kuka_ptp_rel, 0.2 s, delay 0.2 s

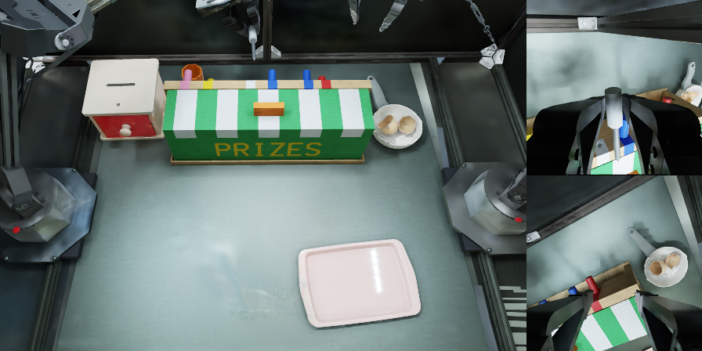R joints -48 9 -15 0 94 69, 299 -193 242, 1 1 -100, -45 -89 -1, 45. L joints 47 32 -30 -19 72 -40, 360 35 169, -2 -41 -91, -1 -91 41, 15. Camera -289 26 770, 44 -1 -90, -2 -100 1

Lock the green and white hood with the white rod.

R: GRIP(44.6)
L: PTP_REL {A1 -1.01, A2 -1.78, A3 4.59, A4 -0.18, A5 -3.16, A6 0.48}
L: GRIP(0.0)
